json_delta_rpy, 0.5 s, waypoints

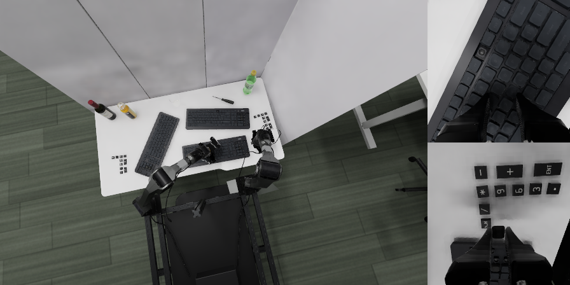R 232 -406 50, 0 -2 -100, -100 -7 0, 15. L 240 -108 26, 8 -14 -99, -87 -50 0, 33. Camera 49 -102 1230, 20 -4 -98, -19 -98 0

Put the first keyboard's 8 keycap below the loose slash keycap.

{"right": {"position": {"x": -3.2, "y": -23.9, "z": -10.0}, "rotation": {"roll": 1.1, "pitch": 1.7, "yaw": 2.5}, "grip": 0.11}, "left": {"position": {"x": -3.4, "y": 3.5, "z": -12.0}, "rotation": {"roll": 1.2, "pitch": 0.8, "yaw": 0.0}, "grip": 0.32}}
